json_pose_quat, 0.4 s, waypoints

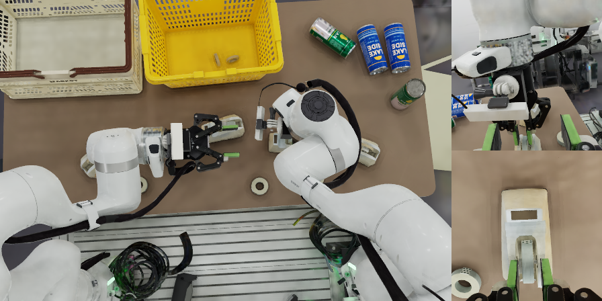R 361 -198 73, 0 -1 -100, 99 -11 0, 24. L 337 -29 217, 0 -100 0, -100 0 -1, 59. Camera 112 1 1420, 17 0 -99, -6 -100 -1
{"right": {"position": [0.361, -0.198, 0.073], "rotation": [0.002, 0.747, 0.665, -0.002], "gripper": 0.024}, "left": {"position": [0.337, -0.029, 0.217], "rotation": [0.499, 0.498, -0.502, 0.501], "gripper": 0.059}}

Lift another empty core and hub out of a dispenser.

{"right": {"position": [0.360, -0.198, 0.103], "rotation": [0.000, 0.750, 0.662, -0.001]}, "left": {"rotation": [0.501, 0.497, -0.501, 0.501]}}
